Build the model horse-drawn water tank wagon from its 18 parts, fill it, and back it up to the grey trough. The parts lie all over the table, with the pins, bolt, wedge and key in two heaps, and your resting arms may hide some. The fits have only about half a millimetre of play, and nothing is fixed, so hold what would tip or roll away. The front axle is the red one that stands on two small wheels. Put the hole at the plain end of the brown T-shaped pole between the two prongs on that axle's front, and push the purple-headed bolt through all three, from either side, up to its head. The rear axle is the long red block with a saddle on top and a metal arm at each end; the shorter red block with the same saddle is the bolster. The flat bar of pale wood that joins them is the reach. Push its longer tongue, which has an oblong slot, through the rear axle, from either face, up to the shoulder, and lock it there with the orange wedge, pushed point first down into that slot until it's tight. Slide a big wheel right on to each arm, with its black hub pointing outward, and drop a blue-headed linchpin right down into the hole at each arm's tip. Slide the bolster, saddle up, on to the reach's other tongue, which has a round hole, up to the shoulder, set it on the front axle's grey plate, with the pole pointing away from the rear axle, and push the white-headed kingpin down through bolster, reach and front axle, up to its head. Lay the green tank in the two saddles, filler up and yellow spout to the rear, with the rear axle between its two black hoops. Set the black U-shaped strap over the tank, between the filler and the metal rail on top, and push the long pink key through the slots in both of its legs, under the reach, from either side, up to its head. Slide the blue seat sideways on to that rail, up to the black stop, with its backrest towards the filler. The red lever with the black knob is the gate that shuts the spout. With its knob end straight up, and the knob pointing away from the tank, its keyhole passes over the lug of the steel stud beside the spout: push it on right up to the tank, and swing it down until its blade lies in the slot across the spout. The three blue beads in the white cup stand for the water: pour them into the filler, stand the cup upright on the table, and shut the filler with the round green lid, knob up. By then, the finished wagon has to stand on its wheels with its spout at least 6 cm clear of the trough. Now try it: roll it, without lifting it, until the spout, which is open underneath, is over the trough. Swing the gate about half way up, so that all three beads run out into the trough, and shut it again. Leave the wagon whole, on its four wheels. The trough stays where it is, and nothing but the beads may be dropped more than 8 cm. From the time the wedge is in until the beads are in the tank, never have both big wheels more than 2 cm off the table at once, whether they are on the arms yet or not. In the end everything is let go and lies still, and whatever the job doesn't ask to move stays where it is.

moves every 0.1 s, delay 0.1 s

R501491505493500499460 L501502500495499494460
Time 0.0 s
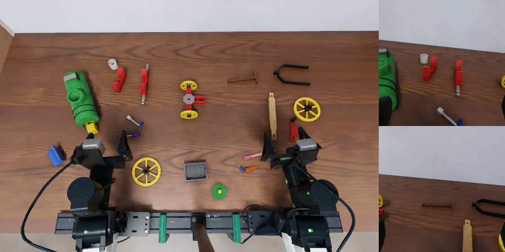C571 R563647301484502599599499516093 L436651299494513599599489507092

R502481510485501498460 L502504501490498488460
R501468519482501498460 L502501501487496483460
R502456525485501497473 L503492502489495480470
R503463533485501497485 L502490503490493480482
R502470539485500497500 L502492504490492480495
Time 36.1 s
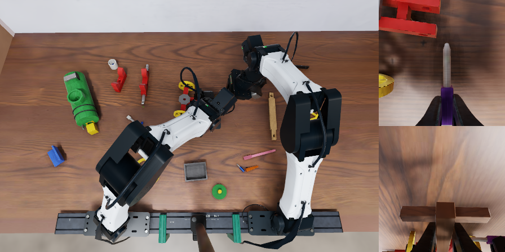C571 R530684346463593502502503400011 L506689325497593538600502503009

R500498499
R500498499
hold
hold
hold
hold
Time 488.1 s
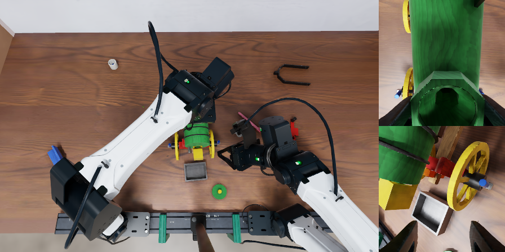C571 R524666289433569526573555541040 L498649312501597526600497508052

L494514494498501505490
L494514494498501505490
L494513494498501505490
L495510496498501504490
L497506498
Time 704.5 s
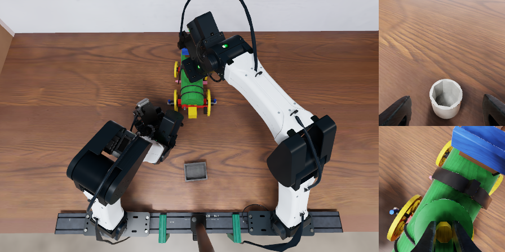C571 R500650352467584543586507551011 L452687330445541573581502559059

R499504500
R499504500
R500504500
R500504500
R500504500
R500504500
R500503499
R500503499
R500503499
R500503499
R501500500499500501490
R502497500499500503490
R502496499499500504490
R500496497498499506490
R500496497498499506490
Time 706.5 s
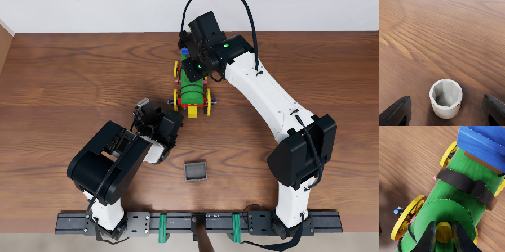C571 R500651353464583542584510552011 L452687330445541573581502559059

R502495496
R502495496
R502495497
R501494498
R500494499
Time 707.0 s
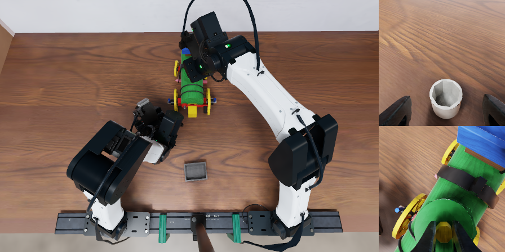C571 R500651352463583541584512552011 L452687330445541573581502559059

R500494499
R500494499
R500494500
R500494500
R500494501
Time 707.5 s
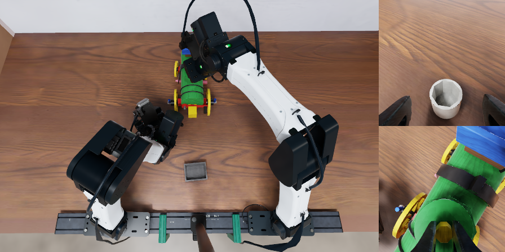C571 R500651352463584540585513552011 L452687330445541573581502559059

R500494501
R500495501
R500495501
R500496502
R500498502
hold
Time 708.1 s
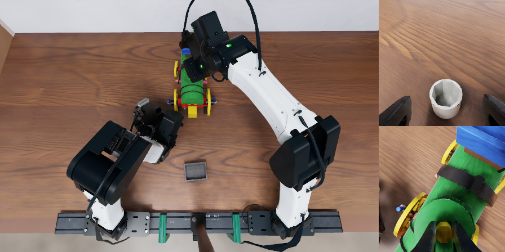C571 R500650351463583541585513552011 L452687330445541573581502559059

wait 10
R500500501
hold
R499500501
R499501501
hold
hold
R500502500
R500503500
R500503500
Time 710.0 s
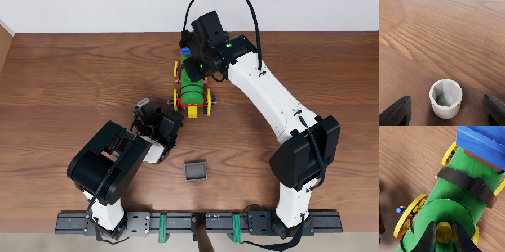C571 R500650352462583541584513552011 L452687330445541573581502559059

R501503500
R501503499
R500503499
R500503499
R500503499
R501503499
R501503499
R500503499
R500503499
R500503499
R501503499
R500502499
R498500499
R498500500
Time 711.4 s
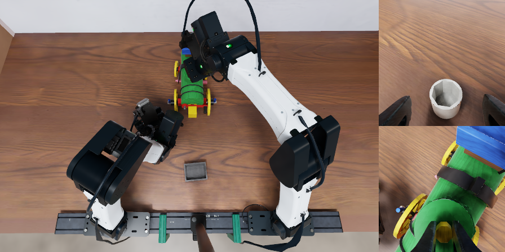C571 R500650352462583541584513552011 L452687330445541573581502559059

hold
R499501500
R499501500501500500491
hold
R500501499
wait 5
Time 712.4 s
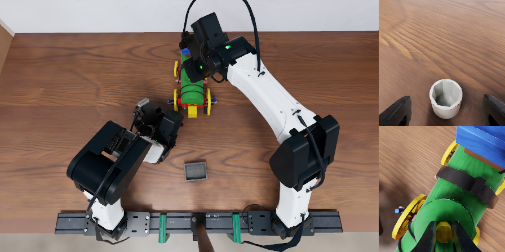C571 R500651352462583542585512552011 L452687330445541573581502559059

R499498499
R499498499
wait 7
R502500500
R503501501
R504501502
R504501503
R504501503
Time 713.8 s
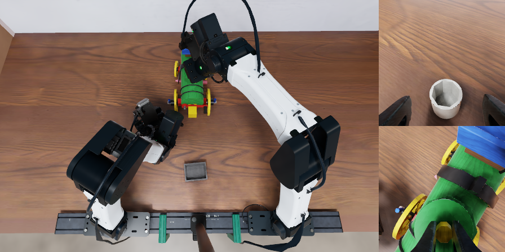C571 R500651352463583542585512552011 L452687330445541573581502559059

R504501503
R504502503
R503502502500501499491
R502502501
R500502501500500498491
R499503500500500497491
R499502500500500496491
R499502500500500495491
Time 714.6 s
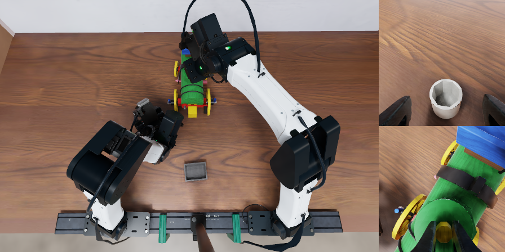C571 R500651352463583542585511552011 L452687330445541573581502559059

R499502501500500494491
R498502503501500494490
R498502505501501495491
R497505505500500497491
R495506504
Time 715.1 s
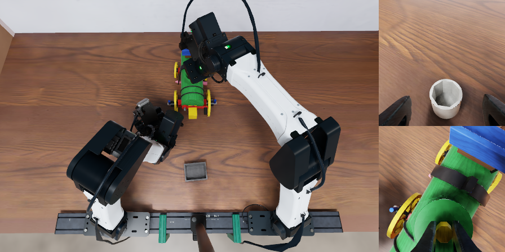C571 R501650351467584543586507551011 L452687330445541573581502559059

R495508503
R495507503
R495508502
R497507501
R498504500
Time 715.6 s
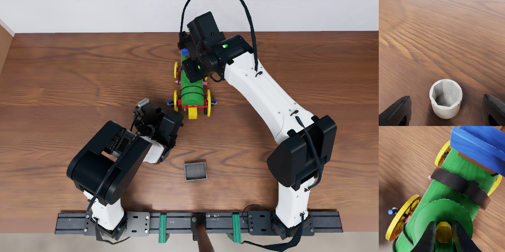C571 R500650352468584543585506552011 L452687330445541573581502559059

R499504500
R500504499
R500504499
R500504499
R500504499
R500504499
R500504499
R500504499
R500503499
R500504499
R500504499
R500503499
R501500499500500501490
R502497500500500502490
R503497498499500503490
R503497497499500505490
R502496496499500505490
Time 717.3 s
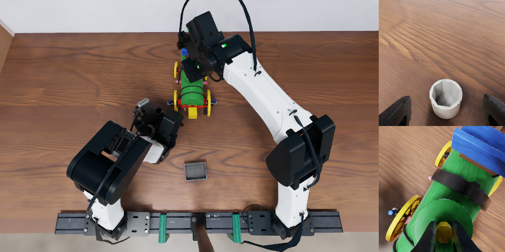C571 R500650353468584543585506552011 L452687330446541573581502559060

R501497494498499505490
R501497494498499504490
R501497494498499504490
R501497494498499504490
R501497494498499504490
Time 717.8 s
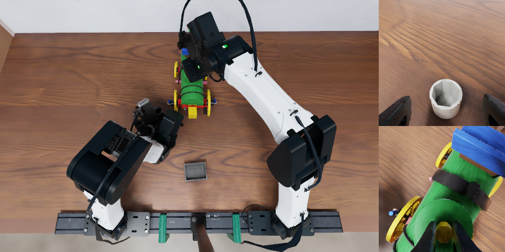C571 R500650352467584544585507552011 L452687330446541573581502559060

R500497495498499503490
R500497497
R500497498
R500497498
R500497498
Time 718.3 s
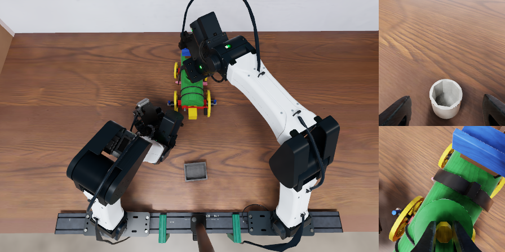C571 R500650352464583542584510553011 L452687330446541573581502559060

R501497499
R501497500
R501497500
R500497500
R500497500
R500497501
R501497501
R501497501
R500498501
R500498501
R501498502
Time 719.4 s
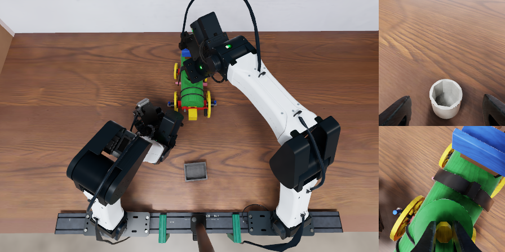C571 R500650351463584541584511553011 L452687330446541573581502559060

R501498502
R501496500
R500494499500500500490
R500492498
R498489498
R498489498
R498490499503500501490
R498492499503500501490
R498494500503500501490
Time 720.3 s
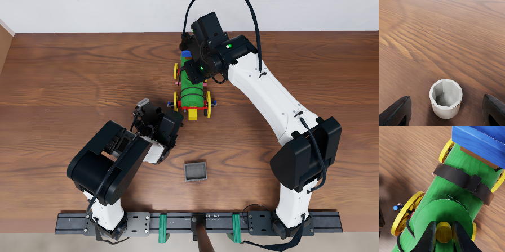C571 R501650349464585539585512552011 L452687330446541573581502559060

R497495501503500501490
R496496502503500501490
R496497502503500501490
R496497502503499501490
R497497501503499501490
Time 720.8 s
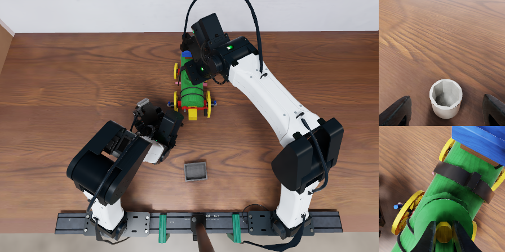C571 R501650349464584540585512552011 L452687330446541573581502559060

R496497501
R496497502
R496497502
R497497501
R498497501
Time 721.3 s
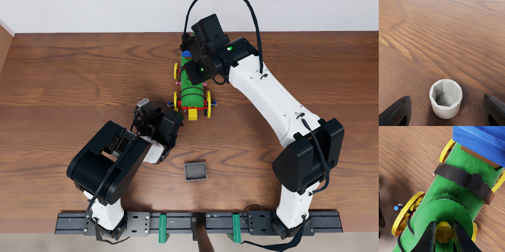C571 R501650349463584540585512552011 L452687330446541573581502559060

R499497501
R499496501
R500497501
R500497501
R500497501
R500497501
R501497501
R501497501
R500497501
R500497501
R500497501
R500497501
R500497501
R500497501
R500497501
R500500500
R501502500
R501503500
R501507499
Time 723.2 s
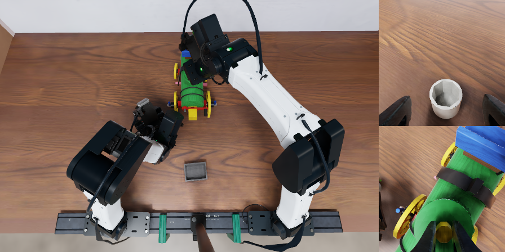C571 R500649350462582542584512553011 L452687330446541573581502559060

R502510498
R502512498497500498490
R502513497497500498490
R502514497497500498490
R502514497497500498490
R502515497497500498490
R502515497497500499490
R502516497497500499490
R502516496497500498490
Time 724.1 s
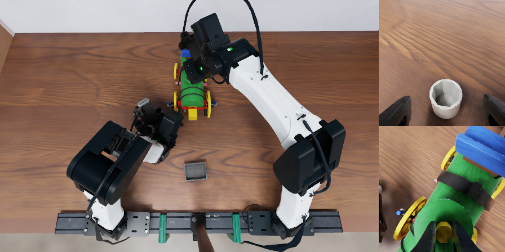C571 R500649350462582543584511553011 L452687330446541573581502559060

R502515497497501498490
R502514497497501498490
R502514497497500499490
R502513497497500499490
R502514496497500499490
R502511497
R501507499
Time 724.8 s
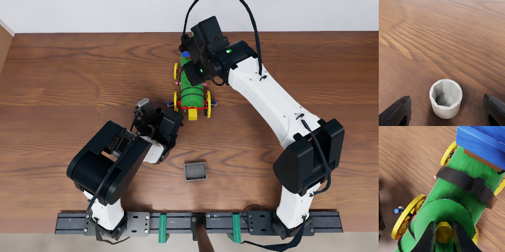C571 R500651349462583542584511553011 L452687330446541573581502559060

R501505499
R501505499
R501505499
R501505499
R501504500
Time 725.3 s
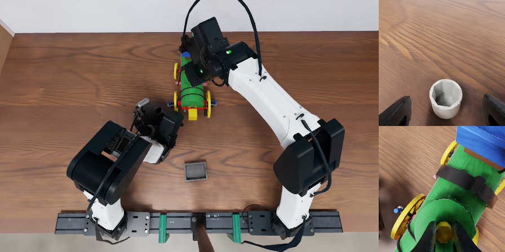C571 R500651349462583542584511553011 L452687330446541573581502559060

R501504500
R501504500
R501504500
R501504500
R500504499
R500504499
R500504500
R501504500
R500503500
R500503500
R500503500
R500503500
R502503501
R504503502499501499490
R503503501
R501502501
R501502502
R501502502
R501502502
R500502502
R500502502
R500502502
R500502501
R500502501
R500502501
R500502501
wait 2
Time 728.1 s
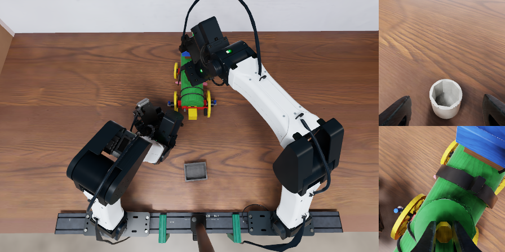C571 R500651350462583542584511553011 L452687330446541573581502559060

hold
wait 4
R501502499500500500520
R500502499500500500520
R501501499500500500515
R503500499
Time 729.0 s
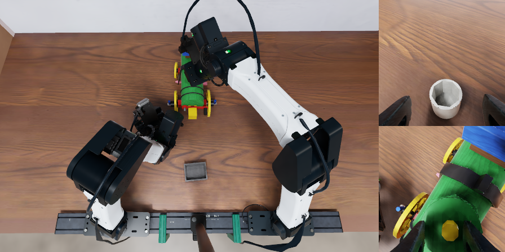C571 R500652349462583541584512553029 L452687330446541573581502559060

R503500499
R503500499
R503500499
R503500499
R503500499
R503500499
R503496498
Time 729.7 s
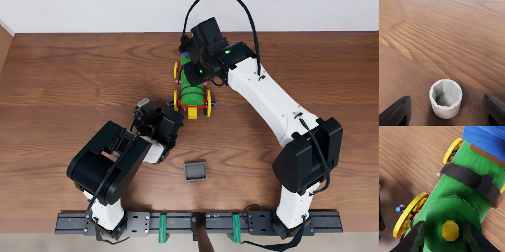C571 R500652350462583541584512553030 L452687330446541573581502559060

R503492498
R504483496
R506475496
R505470496
R504464500504501501500
R501464504506501503500
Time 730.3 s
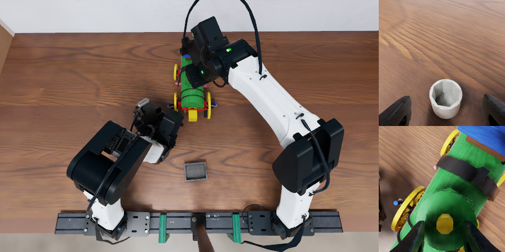C571 R503652345466587535585512552030 L452687330446541573581502559060

R498465508508500504500
R495467508508500505500
R494467507508499505500
R494467507508499505500
R494467507508499505500
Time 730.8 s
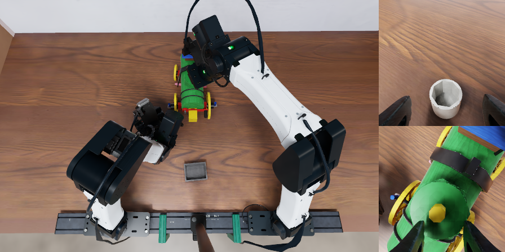C571 R503650346467587536585511551030 L452687330446541573581502559060

R495472505507499505500
R497480502505499504500
R498484501504499503500
R499485501504500502500
R499486501504500502500
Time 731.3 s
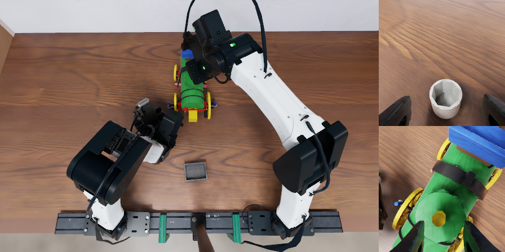C571 R502646347465585539585511552030 L452687330446541573581502559060

R499489500503500502500
R499495500
hold
R499503500
R499503500
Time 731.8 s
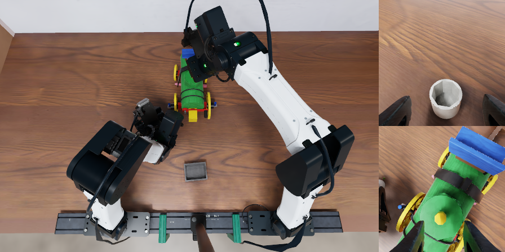C571 R502643348463583542585511552030 L452687330446541573581502559060

R499503500
R499503500
R500503500
R500503500
R499503500
R499503500
R500503500
R505492484498503506500 L505489497495505503517
R511482469497507513500 L510478493490510506517
R516478456495509517500 L515470496489514506508
R516474454495510520500 L517471499489516505500
R512484460494508517500 L515481501490514505500
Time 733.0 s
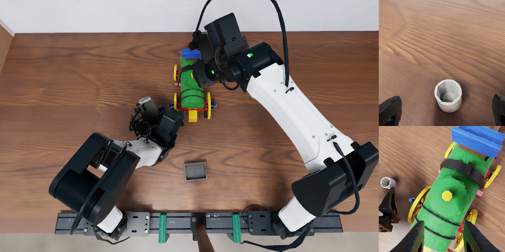C571 R506635338455577546586522547030 L453680327450547573585515550076

R511496459491507516500 L516483504490514504500
R511503458489507516500 L517481507491515504500
R511503459490507515500 L516480508492514503500
R511502458491506516500 L516478508492515503500
R511505456490506516500 L516479508492515504500
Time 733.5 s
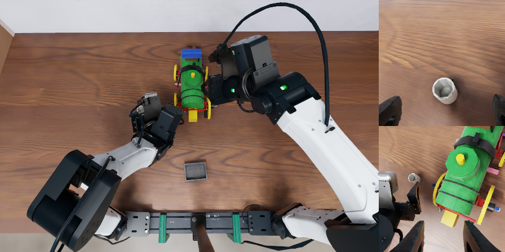C571 R510632324446570546584540538030 L456674327457553573590526534076

R512509457489505515500 L517479508493515503500
R510512458489505515500 L517479509493515503500
R510515457489505516500 L517479508492516503500
R509518457488504515500 L516478509493516503500
R509521457488504515500 L516477510494516502500
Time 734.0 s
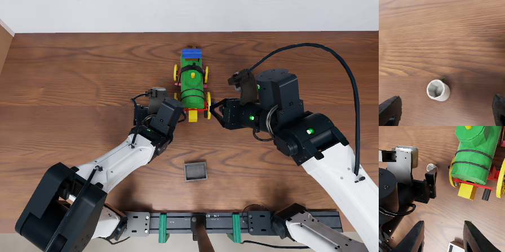C571 R515633308436562545576558529030 L461668328467561572593535513076

R508524458488504516500 L515477510494516501500
R508527458487503515500 L515477510494515501500
R507530460486503515500 L515477510495516500500
R506533461486502515500 L516477510495516500500
R506535462486502514500 L515477509495516499500
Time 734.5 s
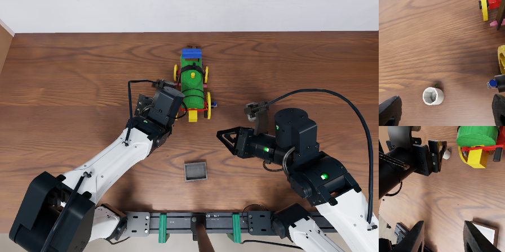C571 R519640291426551544563575520030 L467662331479568570592539490076

R504538463486501514500 L516476510496515498500
R503539465486500514500 L516476511496515497500
R502538470486500512500 L514478510497513497500
R501532476487500510500 L516479510497514497500
R500527481489500508500 L517480510496515496500
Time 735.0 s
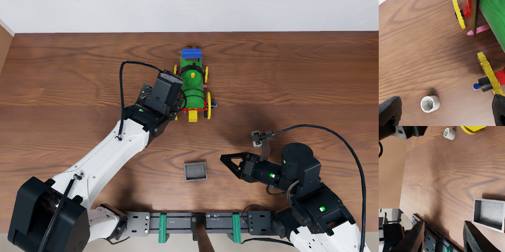C571 R521651279419541541549586511030 L472656333491573568589537472076

R500523487490499505500 L519479511495515495500
R500517492492499503500 L520481512495515494500
R500512495494499501500 L522486512494515493500
R500511495495499500500 L522489511493515493500
R500512496496499500500 L523489512493515491500
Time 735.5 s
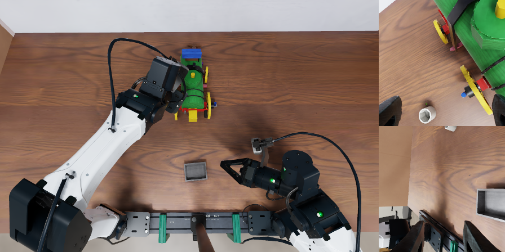C571 R521653277417539539545589507030 L478648337506578563584530455076

R500512496496500500500 L524489512494514490500
R501510496496500500500 L524490512494513489500
R500505498 L524492511493512489500
R500503499 L522494510494510490500
R500503499 L519495509495509491500
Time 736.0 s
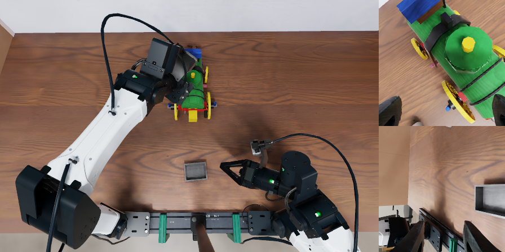C571 R521656276417540538545589504030 L486644341523580555579517442076

R500502499 L514497508496507493500
L511498508496505494500
L509500507497504495500
L508501507497504495500
L507502508497503495500
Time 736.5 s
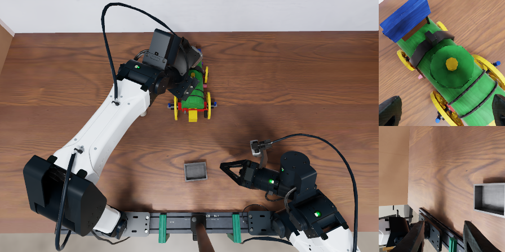C571 R521656276417540538545589504030 L491644343531580551577511437076

L508502510497503495500
L506502508498502496500
L506503508498502496500
L506503509498502496500
L506502510498502496500
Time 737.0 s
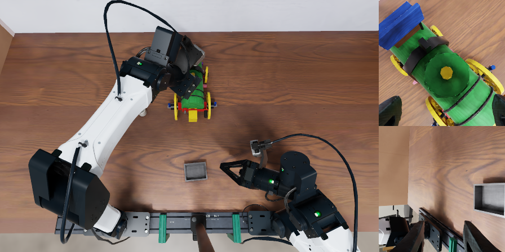C571 R521656276417540538545589504030 L493645344534580549575507435076

L505502509498502497500
L503500508499502497500
L502500506499501497500
L501500505
L501500506
